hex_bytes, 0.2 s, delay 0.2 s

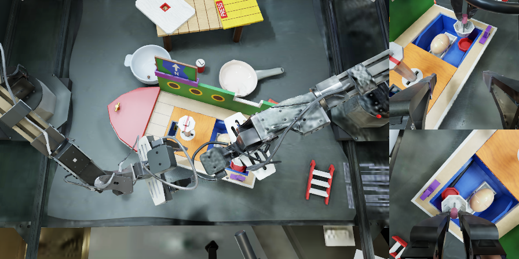R 125 716 158, -2 100 -1, -45 0 89, 10. L -10 711 135, 81 53 26, 31 0 -95, 62. Camera 825, 1 95 30, 100 -1 0

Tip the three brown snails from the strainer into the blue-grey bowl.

7FF7FB83C80B7F67F2FFF80080080080080080000B
